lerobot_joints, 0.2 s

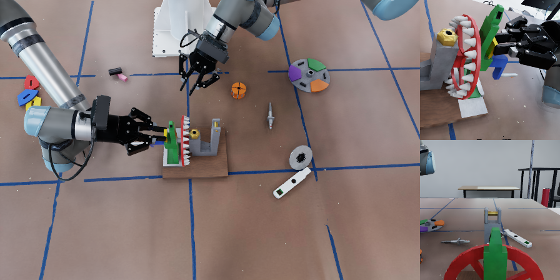R joints 41 -45 39 41 122 22, 523 -84 139, 4 96 -26, 100 -4 0, 26. L joints -13 -119 -100 -134 -73 -65, 367 -10 127, 48 -52 -71, -35 -85 39, 27. Camera 863 -5 804, -43 7 -90, 7 100 4
{"right_j1.pos": 41.0, "right_j2.pos": -44.5, "right_j3.pos": 39.0, "right_j4.pos": 41.5, "right_j5.pos": 121.9, "right_j6.pos": 22.3, "right_grip.pos": 29, "left_j1.pos": -13.1, "left_j2.pos": -118.8, "left_j3.pos": -100.5, "left_j4.pos": -133.7, "left_j5.pos": -73.1, "left_j6.pos": -64.9, "left_grip.pos": 31}

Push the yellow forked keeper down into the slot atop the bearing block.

{"right_j1.pos": 40.9, "right_j2.pos": -44.1, "right_j3.pos": 37.9, "right_j4.pos": 42.1, "right_j5.pos": 121.8, "right_j6.pos": 22.3, "right_grip.pos": 0, "left_j1.pos": -13.1, "left_j2.pos": -118.8, "left_j3.pos": -100.5, "left_j4.pos": -133.7, "left_j5.pos": -73.1, "left_j6.pos": -64.9, "left_grip.pos": 31}
